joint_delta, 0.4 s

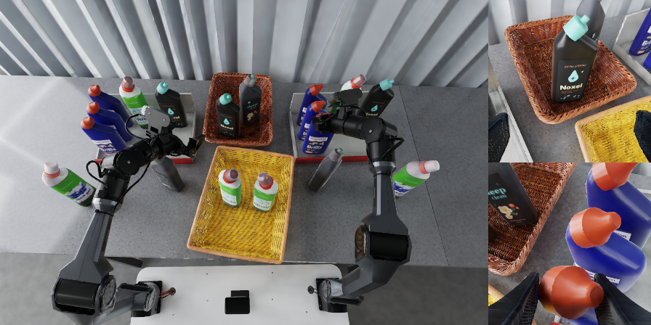R joints -7 103 -103 29 59 -29, 481 -260 223, 64 37 -68, 32 -92 -21, 40. L joints -9 88 -83 -36 41 34, 416 143 262, 71 -48 -52, -51 -86 9, 96. Camera -4 -8 926, 44 -1 -90, -2 -100 1

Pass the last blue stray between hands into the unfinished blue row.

R495487498520501483460 L541458580765449194499
